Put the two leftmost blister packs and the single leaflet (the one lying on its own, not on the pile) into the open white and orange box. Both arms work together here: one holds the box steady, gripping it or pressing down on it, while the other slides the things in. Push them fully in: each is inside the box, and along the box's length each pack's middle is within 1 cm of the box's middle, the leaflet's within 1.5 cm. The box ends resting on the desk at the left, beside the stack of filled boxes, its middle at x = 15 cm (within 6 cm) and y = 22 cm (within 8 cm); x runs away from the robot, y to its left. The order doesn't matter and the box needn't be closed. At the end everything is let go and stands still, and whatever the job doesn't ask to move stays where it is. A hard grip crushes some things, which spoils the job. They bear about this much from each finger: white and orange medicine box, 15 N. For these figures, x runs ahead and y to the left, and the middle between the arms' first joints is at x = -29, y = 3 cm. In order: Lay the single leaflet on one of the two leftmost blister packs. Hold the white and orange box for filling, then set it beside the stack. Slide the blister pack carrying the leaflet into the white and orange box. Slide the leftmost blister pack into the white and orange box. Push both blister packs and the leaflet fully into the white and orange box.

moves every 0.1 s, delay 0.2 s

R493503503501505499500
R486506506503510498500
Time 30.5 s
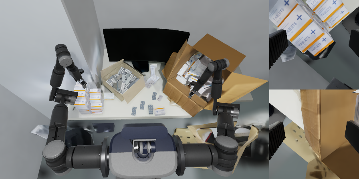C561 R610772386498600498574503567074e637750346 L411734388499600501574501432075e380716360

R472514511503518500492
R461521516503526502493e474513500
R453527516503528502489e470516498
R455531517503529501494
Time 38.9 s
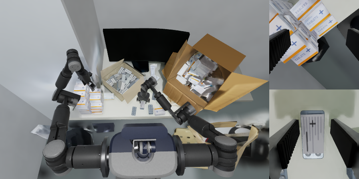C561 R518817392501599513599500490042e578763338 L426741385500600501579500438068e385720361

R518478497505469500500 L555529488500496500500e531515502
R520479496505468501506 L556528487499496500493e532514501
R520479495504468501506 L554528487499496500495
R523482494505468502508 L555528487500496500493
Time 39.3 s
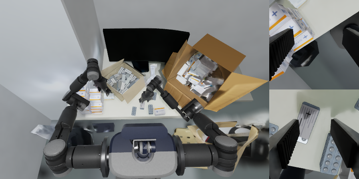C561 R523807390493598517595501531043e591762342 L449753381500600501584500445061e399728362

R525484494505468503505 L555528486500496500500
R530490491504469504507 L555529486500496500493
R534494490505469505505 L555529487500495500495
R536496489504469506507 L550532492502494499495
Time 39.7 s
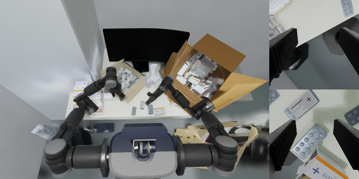C561 R531800386480597516567501574050e610760344 L472765376500600502588500453053e414734361

R536496488503469506506e563489487 L546537495504494498500
R537499488502471506508e560487485 L540544501506492497500
R539502488501472506506 L536548506508491497500
R540513485500478507509 L533550507509491497500
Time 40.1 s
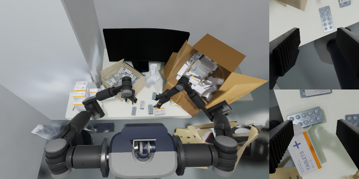C561 R543797380463593507521501598057e635759339 L493780375503600508593500463048e426741357

R543525484499485508507 L533550507509490497500
R535525486499492506507 L531550506509491498500e531549458
R525521489499498504500 L532548503508491498500e538551447
R513511493 L526537497505493498500
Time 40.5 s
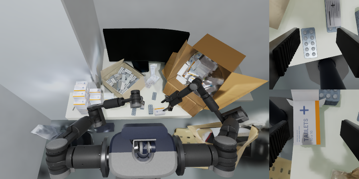C561 R558802374453588495489500599066e653757329 L507800381505597524597501478048e432753349

R505504497e507494498 L517525495502496499500
Re504494502 L508512498
L503504497
L500500500
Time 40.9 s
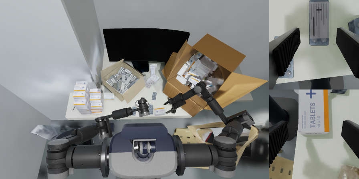C561 R562806372450586494488500599068e659757323 L516813382504595532599500486048e442766335

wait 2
R499503499 L500504499
R497507499 L500508499
R493513498499501499500 L500514498
R490518498 L499519498e502513485
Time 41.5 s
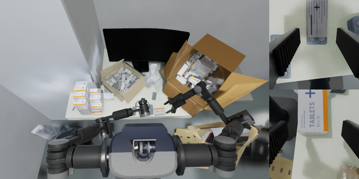C561 R562807372450586494488500599068e659757323 L517814382505595532599500486048e442767333

R488519498500500500496 L499516497e502512485
R489518497e496505498 L500512496
R491515497500500500495e498502499 L500507498
R494511499 L499504499
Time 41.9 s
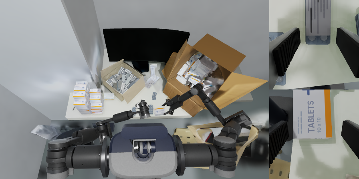C561 R558814372451587494490501599066e657760322 L516820381504595532599500487048e443771329

R496507498 Le505505491
R497504499 Le506504491
R499502500 L502501498
hold
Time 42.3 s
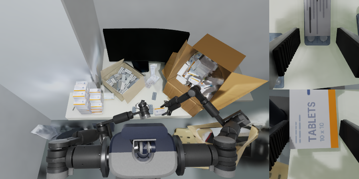C561 R556818371451587494490501599063e656761322 L517821382505594533599500486048e443772327

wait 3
R500500500500500500495 L500501499500501501495
R500500499500500500495 L500501500500501501495
R500500500500500500494 L500500500500500500494
R500500500500500500494 L499500500500500500494
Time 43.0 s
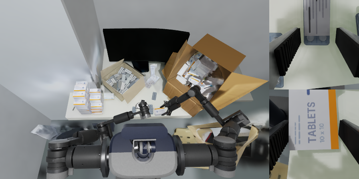C561 R556818371451587494490501599060e656761322 L517821381504595532599500486045e444772327

R500500500500500500495 L499501500500500500495
R500500500500500500494 L500501500500500500494
L500501499500500500494
L499501500500500500494
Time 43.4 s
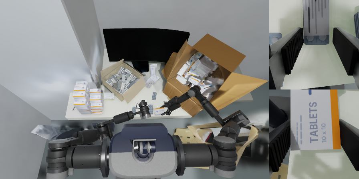C561 R556819371451587494490501599052e656761322 L517821381505594532599500486039e444772327

L498502499500499500494
L499500499500500500495
L499501500500500500495
L499501500500500500507
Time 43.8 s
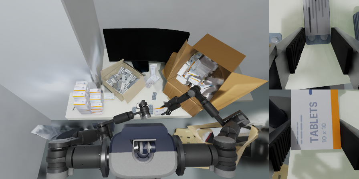C561 R556818371451587494490501599051e656761322 L517821381505594533599500486034e444772327

hold
hold
hold
R501498500 L500497500
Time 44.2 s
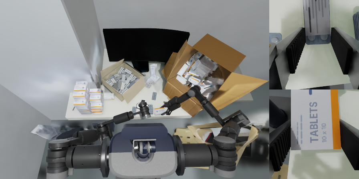C561 R556818371451587494490501599051e656761322 L517821381505594533599500486034e444772327

R501496500 L500494500
R505491502 L501487499500503500500
R508487503 L502482498500506500500
R512484505 L504479497502516499500
R515484505 L506479495503524499500
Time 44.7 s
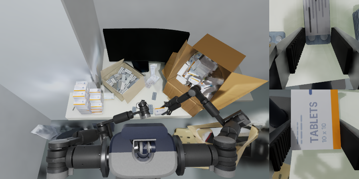C561 R557816371451587494489501599051e657760322 L517818380505595532598501483034e443772328

R513488505e513486501 L505484494503527499500
R509492504500500501500e511488501 L506486493503530498500e480504505
R505496502 L505489493503530498500e480505503
R502500501 L506492491502529497500
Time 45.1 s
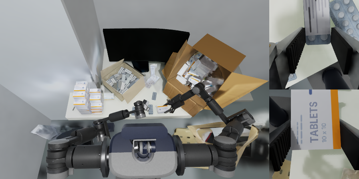C561 R561810373450586494489501599051e660756323 L521810377519593531584500446034e437771332

L504494492502530498500
L504494494502530498500
L504497495502528497500e486499504
Re504493502 L505501495501528497500e491501501
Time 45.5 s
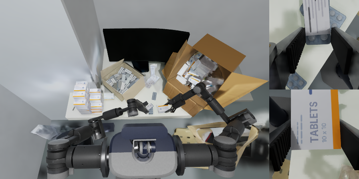C561 R562810373450586494489501599051e662755323 L524807372535591520549500413034e428771335

Re505492502 L509505494499521498500
R502500500 L510506499500513499500
L509505500500507499500
L507504501e509504494
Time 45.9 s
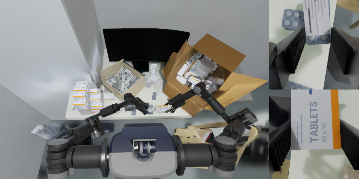C561 R562810373450586494489501599051e662753324 L528807369544590506514500401034e425770337

L503502501e508504494
L503500498
hold
hold
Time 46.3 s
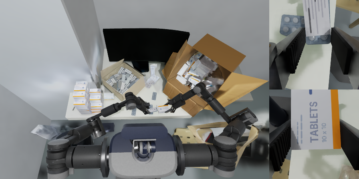C561 R562810373450586494489501599051e663753324 L530809370544589504510500401034e426770337

hold
L501500500
L502500499
L507500499
L512500499501501499500
L517500500e516499496
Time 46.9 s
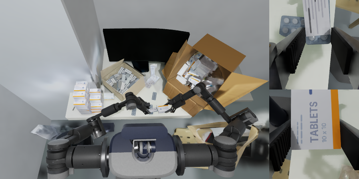C561 R562810373450586494489501599051e663753324 L530809370544589504510499401034e427770337

L521501501e521497497
L523500500
L521500501
L517501501
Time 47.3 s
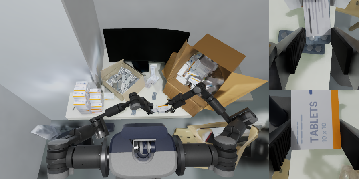C561 R562810373450586494489501599051e663753324 L538809370545589505510500400034e433769336

L514502500
L509502500
L505501501
L502500501500500500514
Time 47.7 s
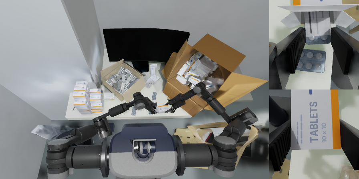C561 R562810373450586494489501599051e663753324 L544810371545589504510500401034e438767336

L501499500500500500510
L501499500500500500507
hold
hold
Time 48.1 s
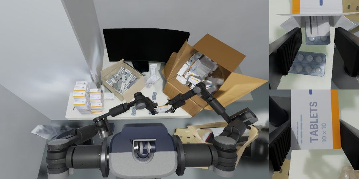C561 R562810373450586494489501599051e663753324 L545810371545589504510500400044e439767336

hold
L497496500
L493494499
L485491499500495501500
L477490499500490502500
L472496498499482503500
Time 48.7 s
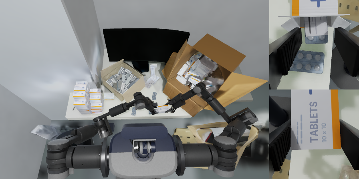C561 R562810373450586494489501599051e663753324 L543808370545589505511500401044e438767335

L468503498499475503500
L467506496499472503500
L466509495497471504500
L467508495497471504500
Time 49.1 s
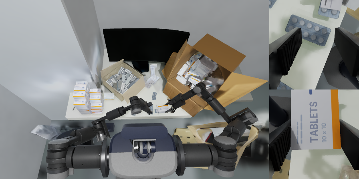C561 R562810373450586494489501599051e663753324 L530806371537591518543500410044e436772331

L466507496497470503500
L467508494496470502500
L468508494496470502500
L469507495496471502505
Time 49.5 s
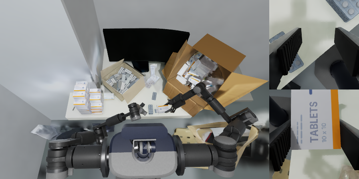C561 R562810373450586494489501599051e663753324 L514810370520594528580501439044e437778323

L469507496495473502505
L479505497496481501500
L488503497498488500500
L494502498499494500500e497501501
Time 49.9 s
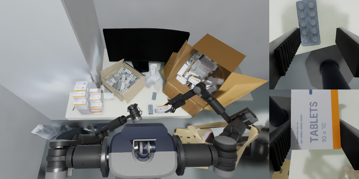C561 R562810373450586494489501599051e663753324 L501812369506596528597501477047e440781316

L499501499e496500504
L499499502
hold
hold
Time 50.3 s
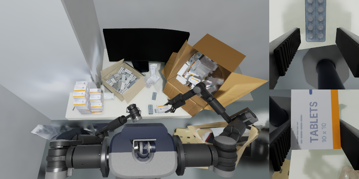C561 R562810373450586494489501599051e663753324 L499813368504596527599500485047e440781315

hold
L499503500
L499506500
L498511500
L497515499501501499500
L497515499
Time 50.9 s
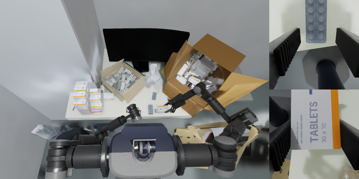C561 R562810373450586494489501599051e663753324 L499814368504596527599500485047e439782315

L496514499
L498510499
L499506499
L499504500
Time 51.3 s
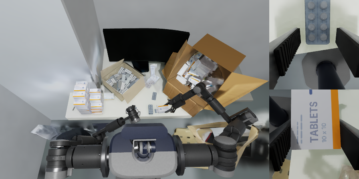C561 R562810373450586494489501599051e663753324 L498820368505596528599499484047e436784313

L500502500
L500501499
hold
hold
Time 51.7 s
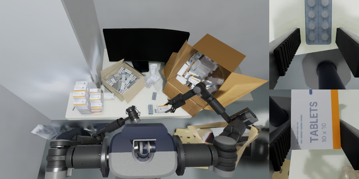C561 R562810373450586494489501599051e663753324 L498821368505596528599499484047e435785312

hold
L500501500
L500502500499500501500
hold
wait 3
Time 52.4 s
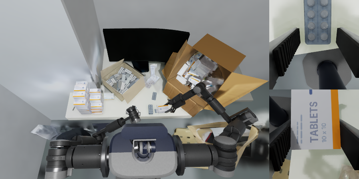C561 R562810373450586494489501599051e663753324 L498821368504596527599500484048e436784313

L500500500500500500495
L500500500500500500495
L501500500500500500494
L500501500500500500494
L500501500500500500494
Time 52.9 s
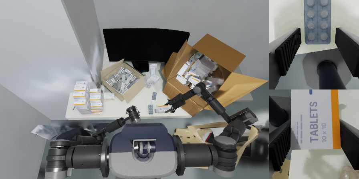C561 R562810373450586494489501599051e663753324 L498821368504596527599500484045e436784313

L499501501500500500494
L498500500500500500494
L499499500500500500494
L498500500500500500494
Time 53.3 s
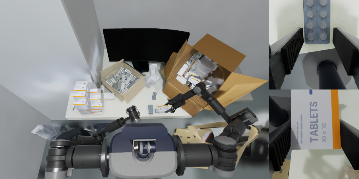C561 R562810373450586494489501599051e663753324 L498821368504596527599500484038e436784313

L499500500500500500494
L499500500500500500494
L500500500500500500495
L500500500500500500495
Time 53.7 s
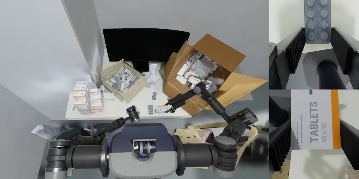C561 R562810373450586494489501599051e663753324 L498821368505596527599500484034e436784313

L500500500500500500507
hold
hold
hold
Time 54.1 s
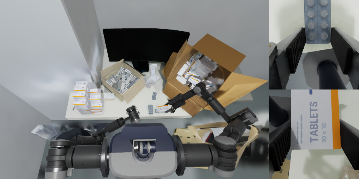C561 R562810373450586494489501599051e663753324 L498821368505596527599500484034e435784313

L500497500
L500494500
L503488500500503500500
L505484500501507500500
L513485502502516499500
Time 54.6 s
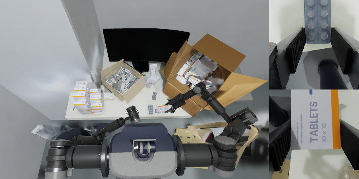C561 R562810373450586494489501599051e663753324 L497820367504596527599501483034e435784313

L519487502502524499500
L520489504503527498500
L522490504504529498500
L521491503504529498500
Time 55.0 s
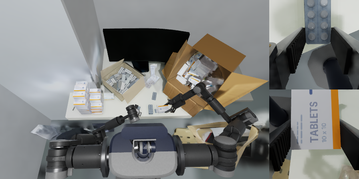C561 R562810373450586494489501599051e663753324 L504814367513596526590499456034e435781319

L521490503503529498500
L520491504502530498500
L521490504502530497500e496488517
L521490505502528497500e499487516
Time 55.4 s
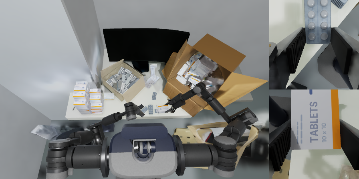C561 R562810373450586494489501599051e663753324 L515810367529594520559499419034e430777327

L523491503501527497500
L520495505501520498500
L518498505501514499500
L514501503501507499500
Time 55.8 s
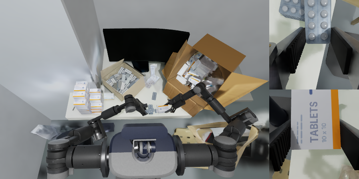C561 R562810373450586494489501599051e663753324 L524808368538592507519499402034e428772334

L509502503
L504502500
hold
hold
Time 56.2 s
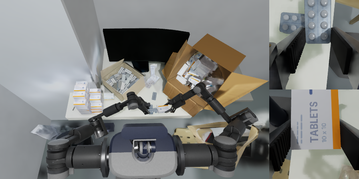C561 R562810373450586494489501599051e663753324 L529808369540592504510500401034e430769337

hold
L501499500
L502500500499501500500
L508500501
L512499502
L518499502
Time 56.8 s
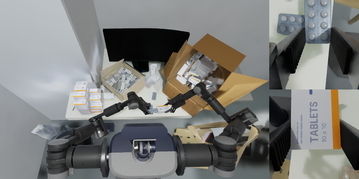C561 R562810373450586494489501599051e663753324 L530808369540592503510499400034e431768337

L522500502
L522500501
L521500501
L517501501
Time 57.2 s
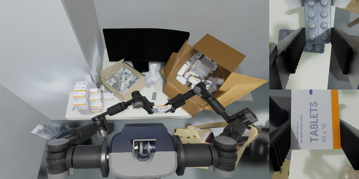C561 R562810373450586494489501599051e663753324 L538809370540592503510499401034e437766337

L514501501
L509501501
L506500500
L502500500500500500514
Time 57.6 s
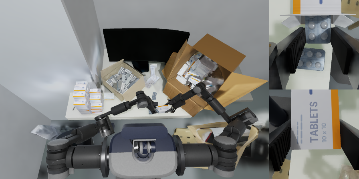C561 R562810373450586494489501599051e663753324 L544809371540591503510499401034e442764337

L500500501500500500510
L500500501500500500507
hold
hold
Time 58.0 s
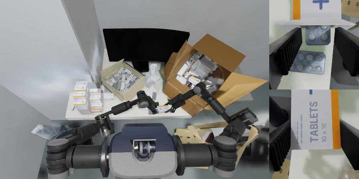C561 R562810373450586494489501599051e663753324 L545809371540591503510499400043e443763338

hold
L496499499501500497500
L493498499502500494500
L488501498502500485495
